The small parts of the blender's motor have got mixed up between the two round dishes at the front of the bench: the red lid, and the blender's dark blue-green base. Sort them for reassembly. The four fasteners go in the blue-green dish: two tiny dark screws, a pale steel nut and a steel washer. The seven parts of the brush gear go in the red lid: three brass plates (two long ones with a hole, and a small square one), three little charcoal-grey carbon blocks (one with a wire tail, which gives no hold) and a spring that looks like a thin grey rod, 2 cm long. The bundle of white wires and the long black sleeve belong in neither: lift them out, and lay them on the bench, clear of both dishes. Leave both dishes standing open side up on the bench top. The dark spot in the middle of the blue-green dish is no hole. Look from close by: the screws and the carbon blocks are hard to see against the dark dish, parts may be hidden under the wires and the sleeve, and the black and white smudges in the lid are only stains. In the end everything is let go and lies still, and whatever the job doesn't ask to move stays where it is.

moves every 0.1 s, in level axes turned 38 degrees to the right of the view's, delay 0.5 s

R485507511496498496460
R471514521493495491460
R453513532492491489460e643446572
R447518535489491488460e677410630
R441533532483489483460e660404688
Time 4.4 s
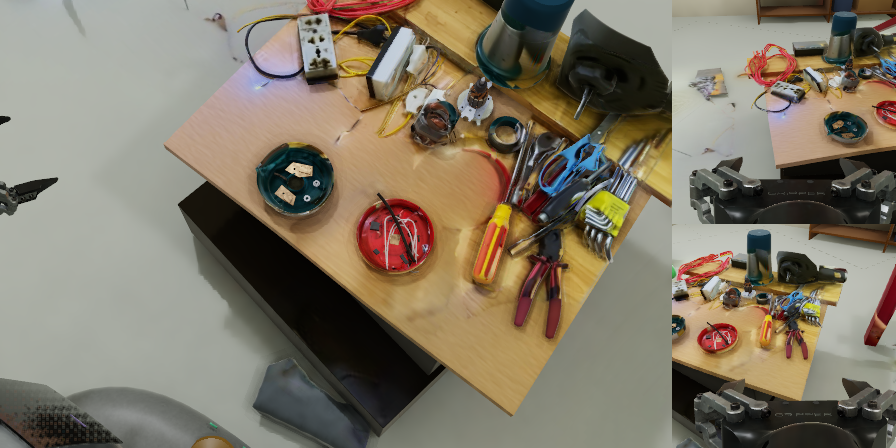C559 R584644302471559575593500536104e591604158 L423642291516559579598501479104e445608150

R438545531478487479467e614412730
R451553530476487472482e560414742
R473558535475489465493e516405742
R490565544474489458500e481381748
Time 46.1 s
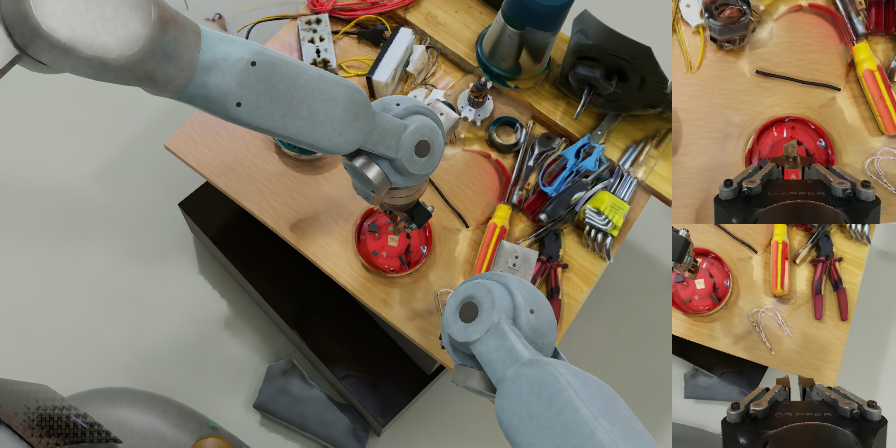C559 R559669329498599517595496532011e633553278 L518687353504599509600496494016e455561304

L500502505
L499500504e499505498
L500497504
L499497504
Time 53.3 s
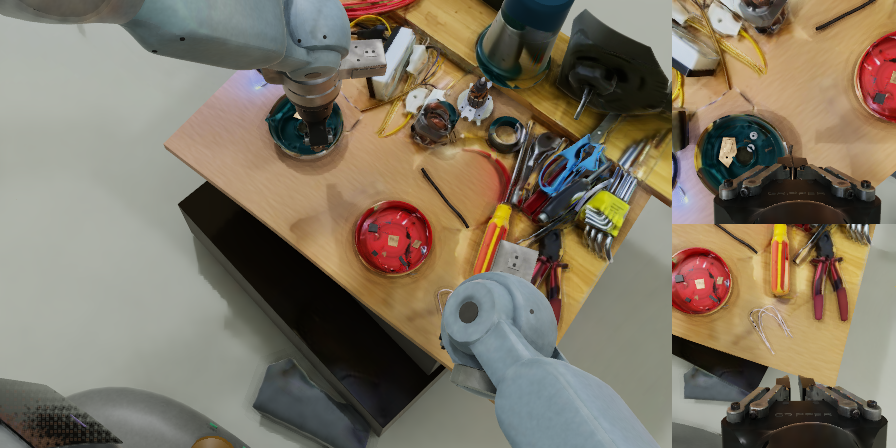C559 R559669329498599517595496532011e633553278 L477684357500600502572501431003e448544303

L524516487500500499500
L511519495
L505520499
L500516501
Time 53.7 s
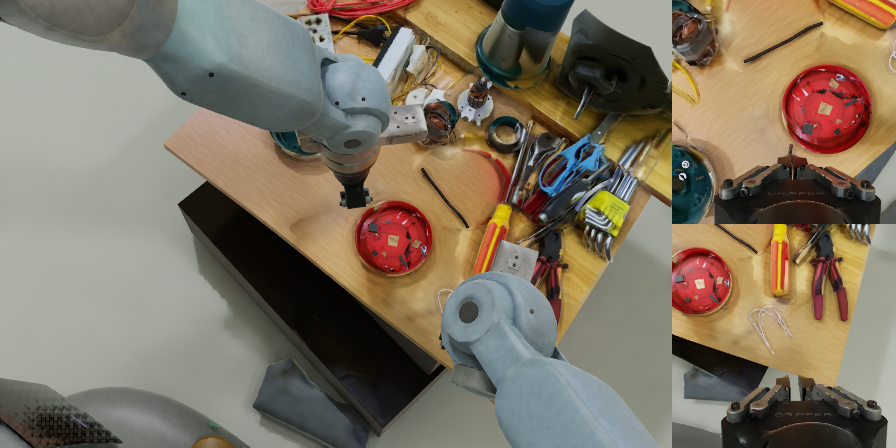C559 R559669329498599517595496532011e633553278 L500685349502600505572502430003e455545304

L501509501
L501503502
L501501502
L501499502
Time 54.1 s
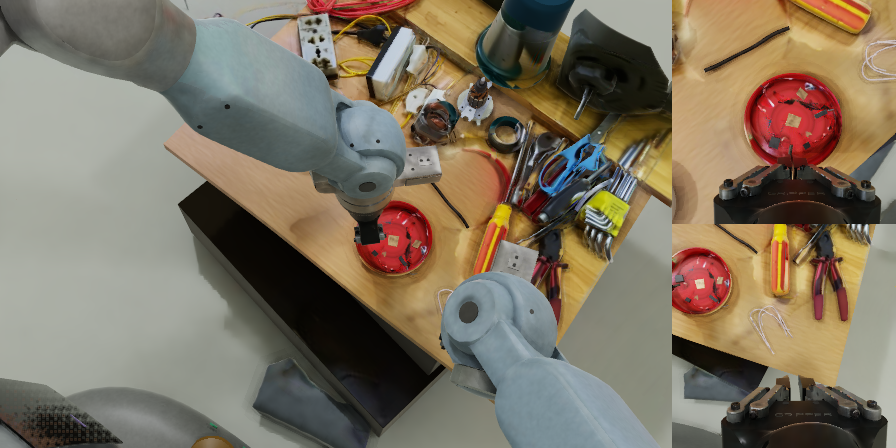C559 R559669329498599517595496532011e633553278 L508692344502600505571502430003e457552304

hold
hold
hold
hold
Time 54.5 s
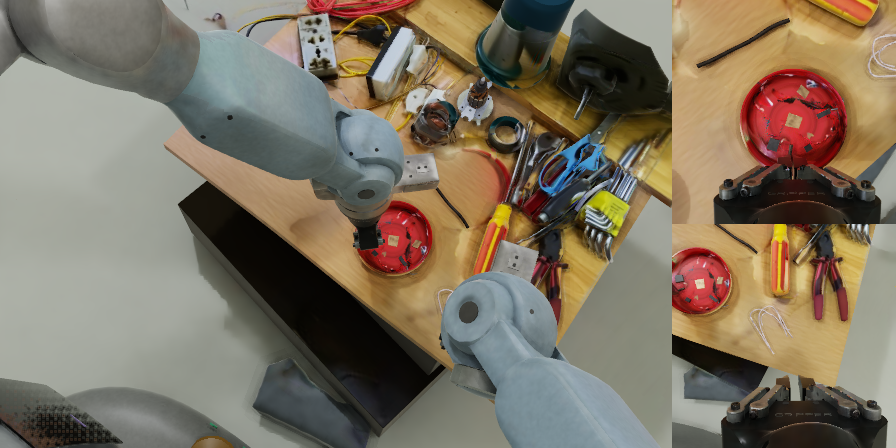C559 R559669329498599517595496532011e633553278 L508695344502600505571502430003e457556304

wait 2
L499497500500500500514
L499494500500500500507
L500487500
L501483499
L490478506499502500500
L478475511499504500500e490476498
L461483522499505501500
L450493526499506502500
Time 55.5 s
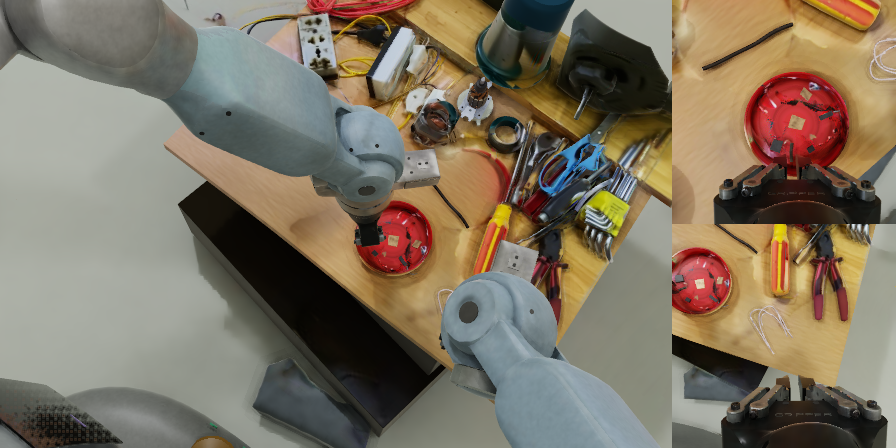C559 R559669329498599517595496532011e633553278 L507694345502600505572502430011e456554304

L443499530498505502500
L444499531498505501500
L445500532499505501500
L445501530499505502500
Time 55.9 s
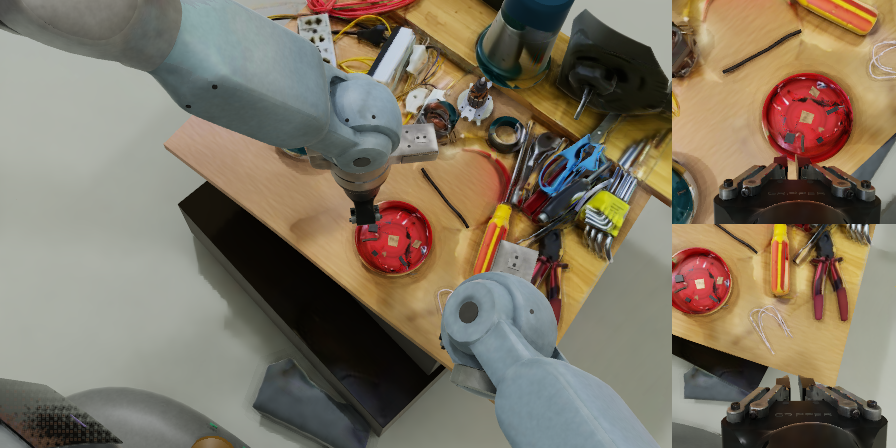C559 R559669329498599517595496532011e633553278 L502685348503600504569501427010e453548304

L451503528499504502500
L457505525499504501500
L468510518500503501500
L476512514500502501500e497525499
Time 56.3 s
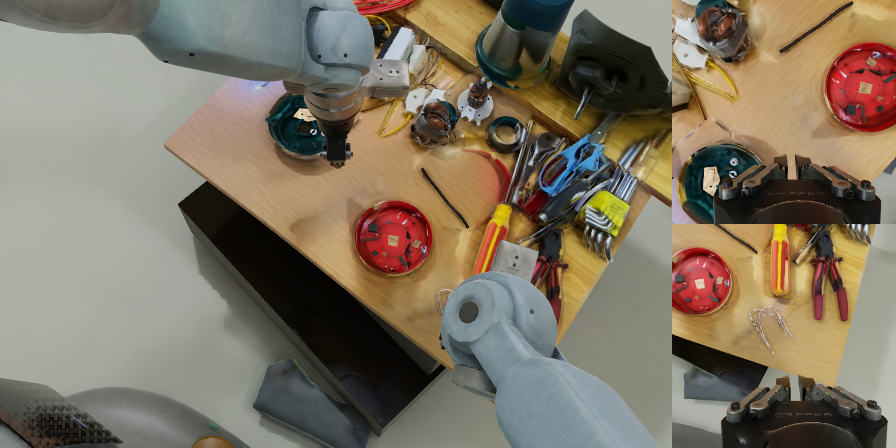C559 R559669329498599517595496532011e633553278 L481684359502600501561499421010e449547304

L489509505e497517499
L498504502
L502500500
L502500500
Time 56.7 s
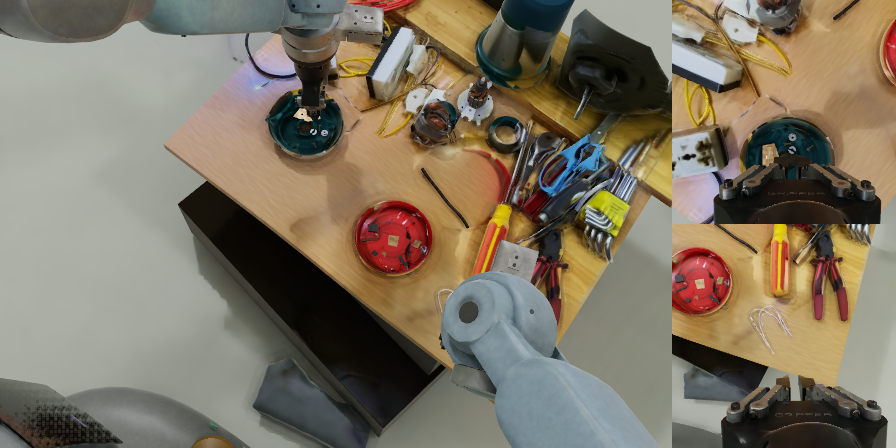C559 R559669329498599517595496532011e633553278 L463685370500600499556499417010e448554304

L502500499
hold
hold
hold
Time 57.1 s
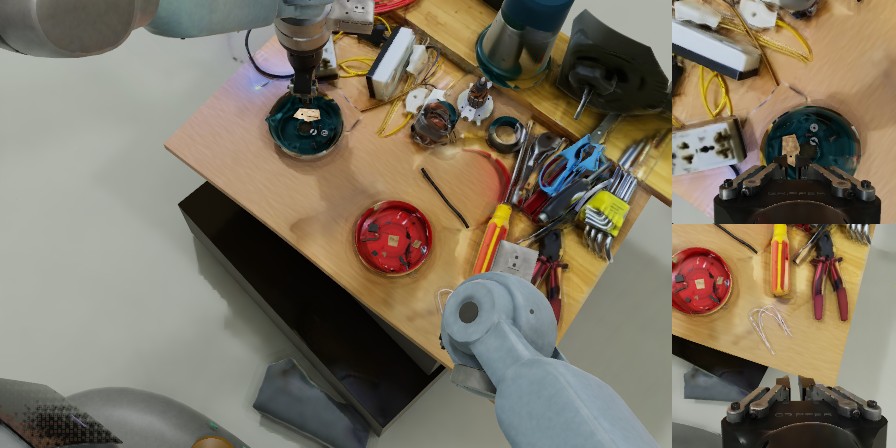C559 R559669329498599517595496532011e633553278 L458688372499600499555499416010e447559303

hold
L501503500500500500520
L501505500500500500520
L500510499500500500515
L499514500500500500505
L499513500
